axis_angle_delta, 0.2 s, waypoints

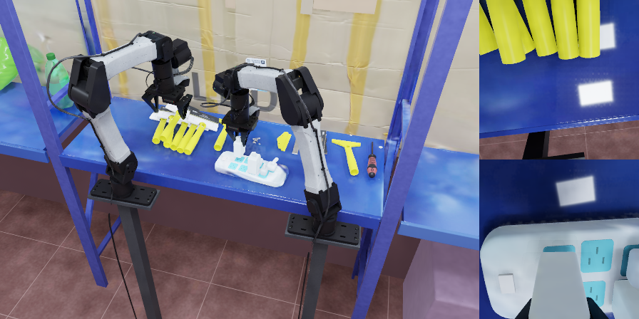R 229 -8 93, 1 -1 -100, -16 -99 0, 26. L 217 221 180, 8 0 -100, -15 -99 -1, 98. Camera -869 -285 979, 74 19 -65, 24 -97 0

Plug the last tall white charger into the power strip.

right position: -0.3 -0.5 0.3; rotation: -0.70 0.71 0.00 1.1; gripper: 1.1
left position: 0.0 0.0 0.0; gripper: 9.8
